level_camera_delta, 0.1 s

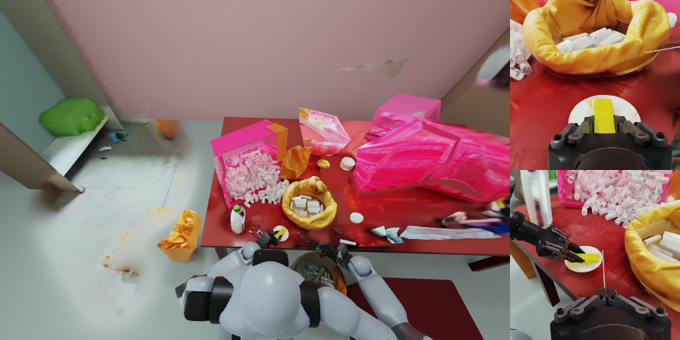R 346 1182 400, -56 58 59, 73 0 69, 1. L 192 1273 489, 63 55 55, 66 0 -76, 27. Camera 1294, 2 78 62, 100 -2 0

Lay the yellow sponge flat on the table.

R500500500500500500499 L500500500500500500488
